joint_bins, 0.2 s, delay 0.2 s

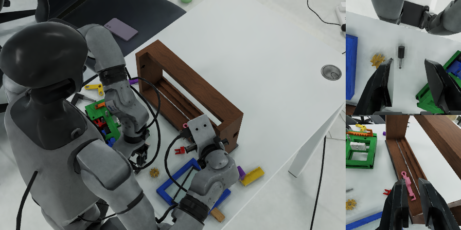R joints -6 -48 -8 -18 22 17 61, 267 -141 150, 43 78 -46, 90 -39 19, 16. L joints -109 13 -111 -19 -27 26 -43, 131 -47 55, -16 -4 -99, -23 97 -1, 39. Camera -168 -475 1054, 40 38 -84, 69 -72 0

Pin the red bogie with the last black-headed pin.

128 128 128 128 128 128 128 51 128 126 128 129 129 128 127 128
